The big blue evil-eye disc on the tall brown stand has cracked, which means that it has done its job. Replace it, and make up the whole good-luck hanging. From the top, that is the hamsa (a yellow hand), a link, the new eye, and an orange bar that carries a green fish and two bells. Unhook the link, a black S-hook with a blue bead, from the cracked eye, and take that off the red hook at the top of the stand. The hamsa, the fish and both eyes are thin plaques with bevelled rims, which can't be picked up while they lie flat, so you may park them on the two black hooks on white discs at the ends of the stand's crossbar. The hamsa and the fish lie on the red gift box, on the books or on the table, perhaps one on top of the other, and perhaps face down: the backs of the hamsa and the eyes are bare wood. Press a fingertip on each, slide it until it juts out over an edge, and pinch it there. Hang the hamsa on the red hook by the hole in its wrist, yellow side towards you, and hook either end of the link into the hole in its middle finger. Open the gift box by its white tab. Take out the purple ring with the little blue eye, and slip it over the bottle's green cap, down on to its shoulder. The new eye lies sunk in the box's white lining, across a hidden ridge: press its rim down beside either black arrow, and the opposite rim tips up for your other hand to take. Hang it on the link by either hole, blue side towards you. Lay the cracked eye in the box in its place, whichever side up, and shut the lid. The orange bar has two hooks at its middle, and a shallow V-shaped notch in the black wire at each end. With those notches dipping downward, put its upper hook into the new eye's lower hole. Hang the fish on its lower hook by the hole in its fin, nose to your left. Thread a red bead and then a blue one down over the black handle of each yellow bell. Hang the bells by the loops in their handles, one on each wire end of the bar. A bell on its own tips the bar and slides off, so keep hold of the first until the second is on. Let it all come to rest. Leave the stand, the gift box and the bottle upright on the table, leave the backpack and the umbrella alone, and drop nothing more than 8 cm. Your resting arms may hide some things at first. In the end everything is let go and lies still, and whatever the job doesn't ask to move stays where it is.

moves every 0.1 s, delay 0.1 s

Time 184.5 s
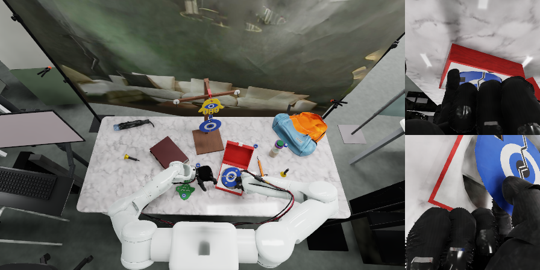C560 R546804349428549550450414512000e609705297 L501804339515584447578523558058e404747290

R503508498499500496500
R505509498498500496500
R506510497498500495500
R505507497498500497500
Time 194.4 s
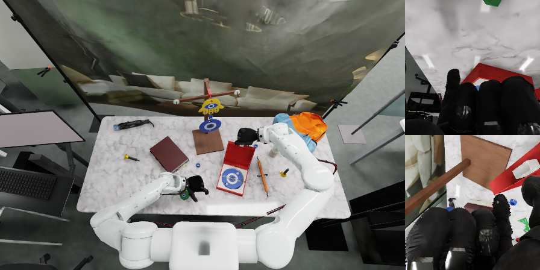C560 R550763389504599513595500470025e601690308 L488804324515584447578523558058e390741278

hold
R501508501
R502515501500499500500
R503518500
R503515500
R501511500
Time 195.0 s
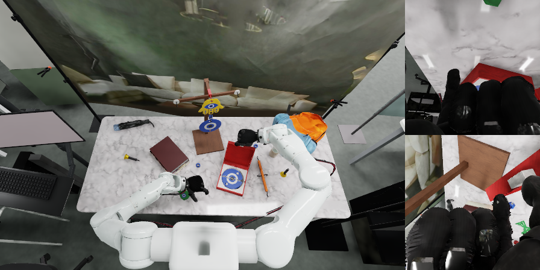C560 R551768390504599513596500471025e600692309 L488804324515584447578523558058e390741278

R500510500
R500509500
R501509500
R501509500
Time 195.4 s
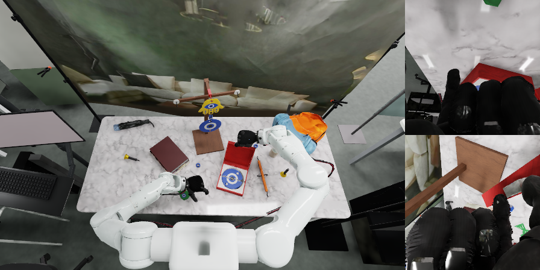C560 R551771390504599513596500471025e599693310 L488804324515584447578523558058e390741278

R500508500
R500505500
R500502500
hold
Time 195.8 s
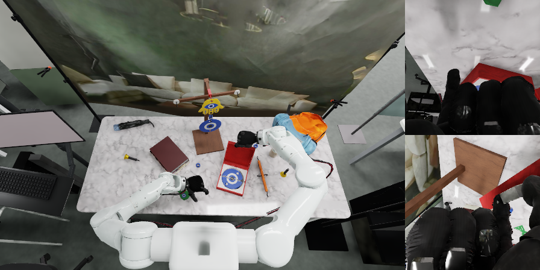C560 R551773390504599513596500471025e598694311 L488804324515584447578523558058e390741278

hold
hold
R500501499500499501495
R500501499500499501495
R500501500500500500492
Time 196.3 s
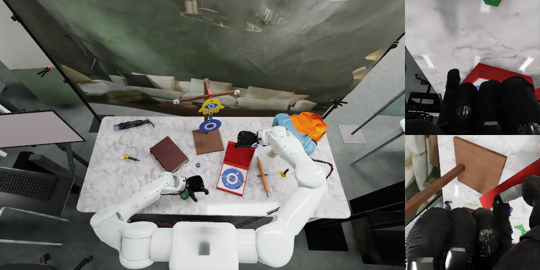C560 R551773390503599513596501471023e598695311 L488804324515584447578523558058e390741278

R500500500500500500492
R500500500500500500493
R500500500500500500495
R500500500500500500495
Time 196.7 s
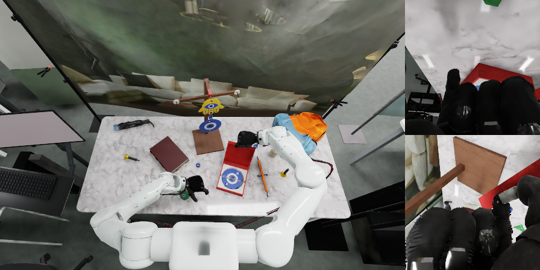C560 R551773390503599513596501471019e598695311 L488804324515584447578523558058e390741278

R500500500500500500506
hold
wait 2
R496494487503500499500
R492488473506500498500
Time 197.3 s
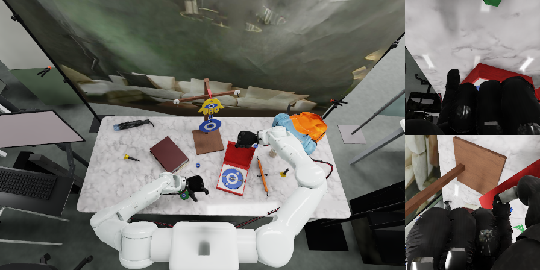C560 R551773389505599515596500471019e600694309 L488804324515584447578523558058e390741278

R493490477503499499500
R491492476503499500500
R491492471506500499500
R488493462507499499500
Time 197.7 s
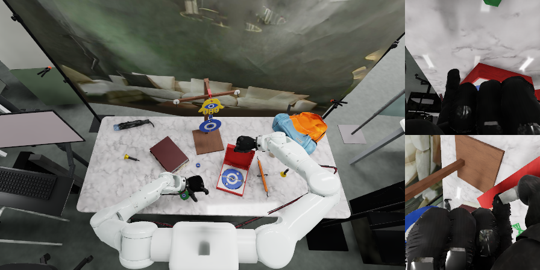C560 R548769379507597522596500471019e608691300 L488804324515584447578523558058e390741278

R487495460506499499500
R487499460506499499500
R487502461506499499500
R488506462506500499500
